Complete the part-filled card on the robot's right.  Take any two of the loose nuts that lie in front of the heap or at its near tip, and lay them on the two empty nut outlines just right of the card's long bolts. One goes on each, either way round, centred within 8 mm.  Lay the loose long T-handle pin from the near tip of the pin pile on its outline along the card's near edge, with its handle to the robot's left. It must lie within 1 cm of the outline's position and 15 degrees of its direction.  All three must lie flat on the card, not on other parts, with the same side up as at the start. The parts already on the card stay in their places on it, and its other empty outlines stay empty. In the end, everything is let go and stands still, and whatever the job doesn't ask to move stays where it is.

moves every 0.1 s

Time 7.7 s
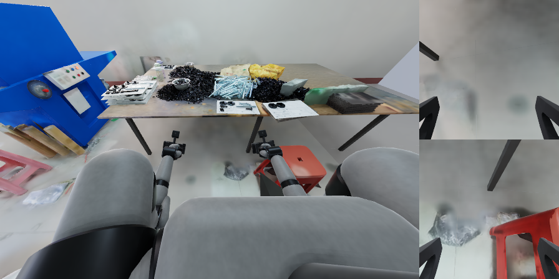C547 R586656381515564575597476501089e574604263 L439656380485565575597523500089e453604263

R500493500e500493500 L500493500e500493500
R502486500e500486500 L500486500e500486500
R502480500e500480500 L500480500e500480500
R502478499e500478500 L501478500e500478500
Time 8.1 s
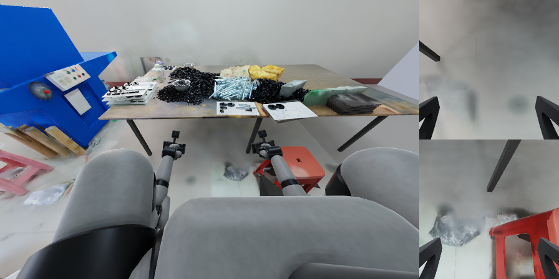C547 R586656381515564575597476501089e574604263 L438656380485565575597523500089e453604263

R502478499e500478500 L501478501e501478501
R502478500e501478500 L500478501e501478501
R501478500e501478500 L501478500e501478500
R502478499e500478500 L501478500e501478500
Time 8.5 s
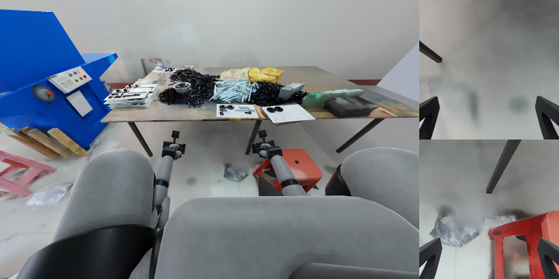C547 R586656381515564575597476501089e574604263 L438656380485565575597523500089e453604263

R503478499e500478499 L501478500e501478500
R502477499e501477500 L501478500e501478500
R501478500e501477500 L501478501e500478501
R502478500e500478500 L501478500e500478500
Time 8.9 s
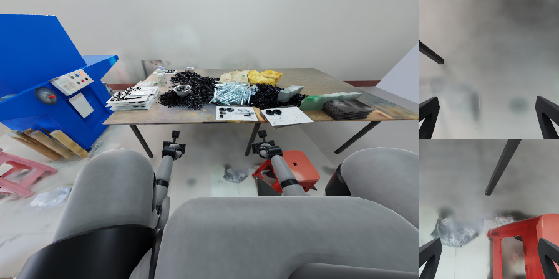C547 R586656381515564575597476501089e574604263 L438656380485565575597523500089e453604263

R502478499e500478500 L501478500e501478500
R502478499e501478499 L500478500e501478500
R502477499e500477500 L501477501e501477501
R503479499e500479500 L501480501e501480501
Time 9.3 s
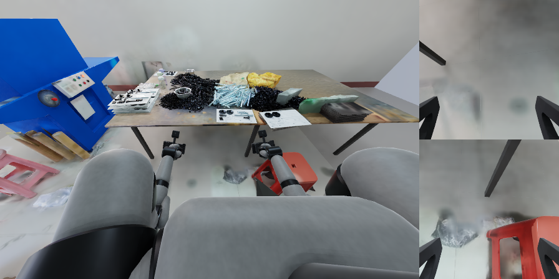C547 R586656381515564575597476501089e574605263 L438656380485565575597523500089e453605263

R502487499e501486500 L501486500e501487500
R501493500e501493500 L501494500e500494500
R503497500e500498500 L501498500e500498500
R502499500e500499500 Le501499500
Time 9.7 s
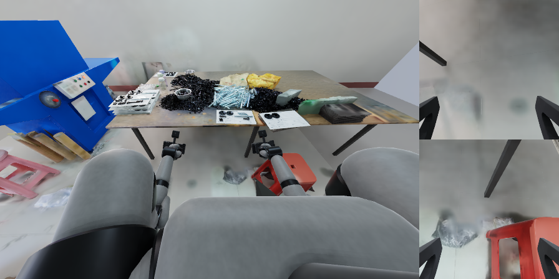C547 R586656381515564575597476501089e574604263 L438656380485565575597523500089e453604263

Re501499500 Le501499500
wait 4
R506495493499500501500
R512491486498500501500
R521482477496500503500
R528483467493500504500
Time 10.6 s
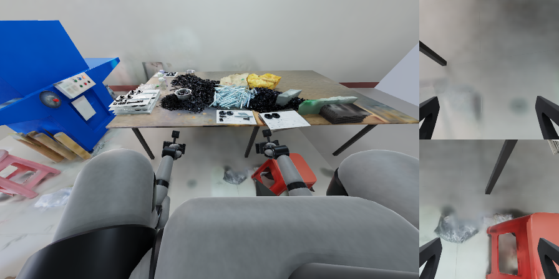C547 R591651375513567573598479502089e579604258 L438656380485565575597523500089e453604263

R535477460492499505500
R537474456490499506500
R538473454489499506500
R534473456490499507500
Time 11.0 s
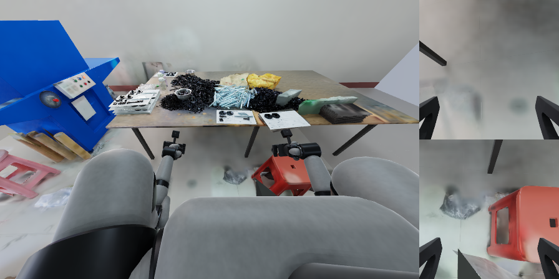C547 R606640358506577563599489504089e590601248 L438656380485565575597523500089e453604263

R530476460491499506500
R527479463491499505500
R521482468493498505500
R520483472494499504500
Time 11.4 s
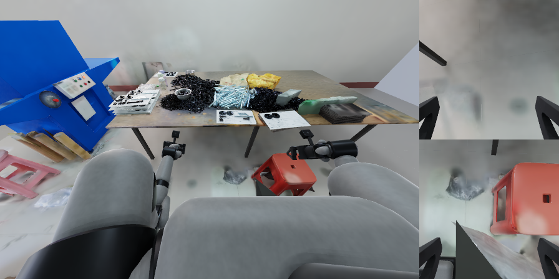C547 R618632345500584555600496505089e599596241 L439656380485565575597523500089e453604263

R516487476495499503500
R513488480496499502500
R509490485497499502500
R506493488498499502500
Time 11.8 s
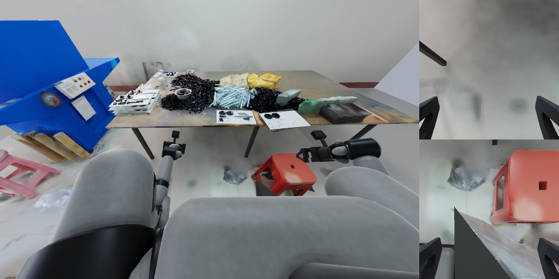C547 R624628338497586551600500506089e603592237 L439656380485565575597523500089e453604263

R502496494
R499499497
R497499499
R497499499
R497499499
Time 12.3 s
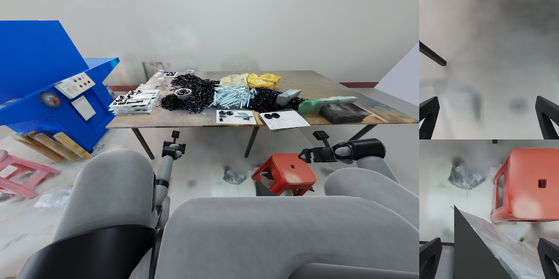C547 R625628337497586551600500506089e604591236 L439656380485565575597523500089e453604263

R497499499
R498498500
hold
B505501502
B510502505
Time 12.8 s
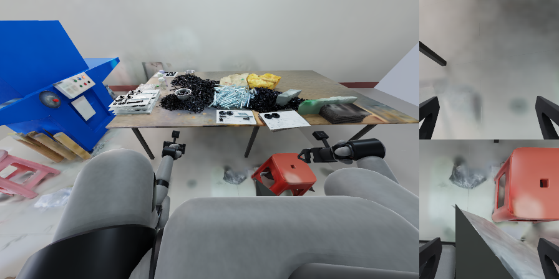C547 R624628336496586550600500506089e604591237 L439656380485565575597523500089e453604263

B515502507
B518503508
B519503509
B520503509
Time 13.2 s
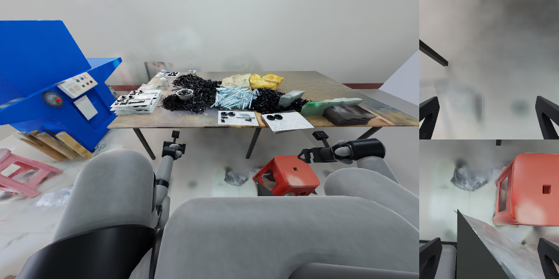C547 R624628336496586550600501506089e604591236 L439656380485565575597523500089e453604263

B520503509
B520503509
B520503509
B519503509
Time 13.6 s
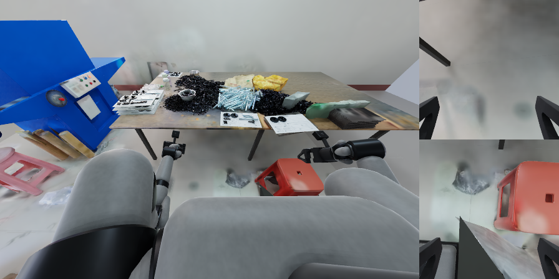C547 R624628336496586550600501506089e604591236 L439656380485565575597523500089e453604263

B519503509
B519504509
B519504509
B519504509
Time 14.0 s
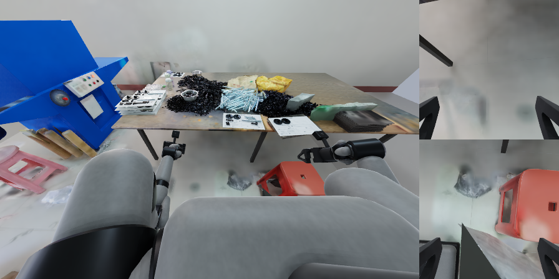C547 R624628336496586550600501506089e604591236 L439656380485565575597523500089e453604263

B520503509
B520503509
B520503509
B520503509
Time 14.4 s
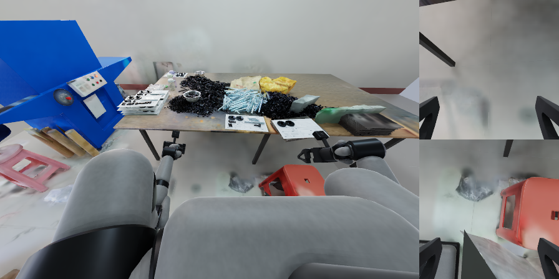C547 R624628336496586550600501506089e604591236 L439656380485565575597523500089e453604263

B519503509
B519503509
B519503509
B519503509
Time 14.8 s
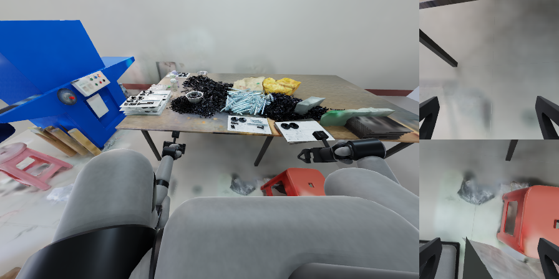C547 R624628336496586550600501506089e604591236 L439656380485565575597523500089e453604263

B520503509
B520503509
B520504509
B520504509
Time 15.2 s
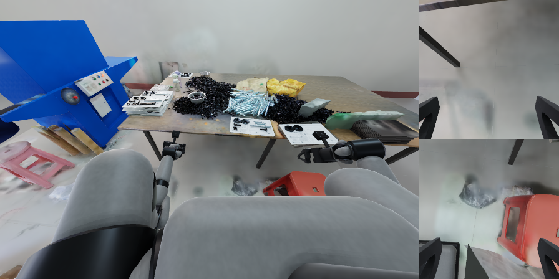C547 R624628336496586550600501506089e604591236 L439656380485565575597523500089e453604263

B519504509
B519503509
B519503509
B519503509
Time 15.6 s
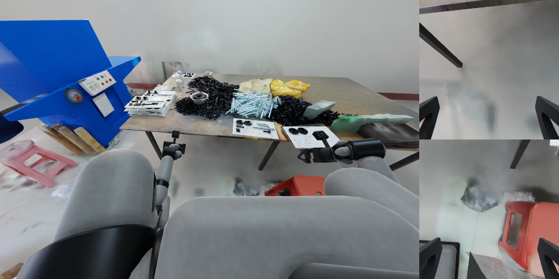C547 R624628336496586550600501506089e604591236 L439656380485565575597523500089e453604263

B520503509
B520503509
B520503509
B520503509
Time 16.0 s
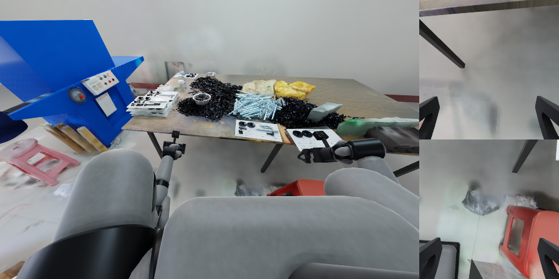C547 R624628336496586550600501506089e604591236 L439656380485565575597523500089e453604263

B519503509
B519503509
B519503509
B519503509
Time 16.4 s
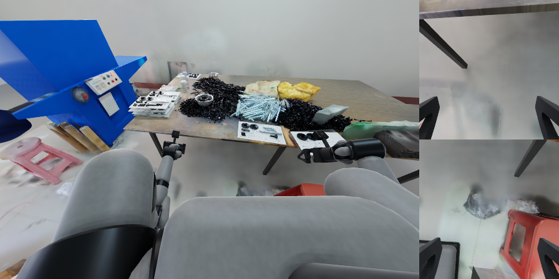C547 R624628336496586550600501506089e604591236 L439656380485565575597523500089e453604263

B520503510
B520503509
B520503509
B520503509
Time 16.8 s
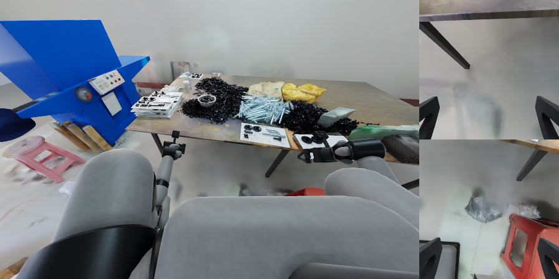C547 R624628336496586550600501506089e604591236 L439656380485565575597523500089e453604263

B519503509
B519503509
B519504509
B520504509
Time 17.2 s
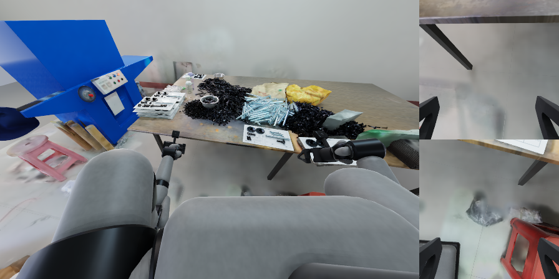C547 R624628336496586550600501506089e604591236 L439656380485565575597523500089e453604263

B520503509
B520503509
B520503509
B519503509
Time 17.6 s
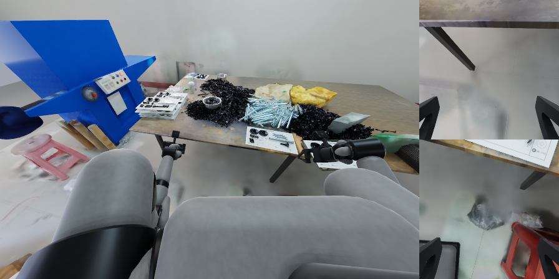C547 R624628336496586550600501506089e604591236 L439656380485565575597523500089e453604263

B519503509
B519503509
B520503509
B520503509
